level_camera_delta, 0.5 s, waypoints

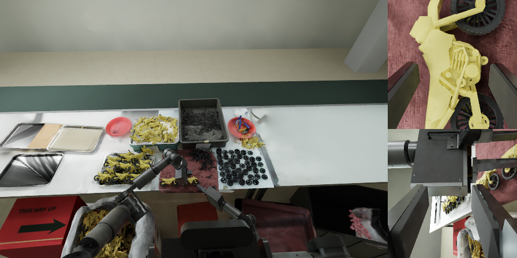R 46 1064 558, -72 17 67, 26 97 3, 28. L -21 1182 678, 37 93 0, 1 -1 -100, 47. Camera 1214, 1 72 69, 100 -1 0

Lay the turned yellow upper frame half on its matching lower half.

R501499502501500500501 L486438498500499500533
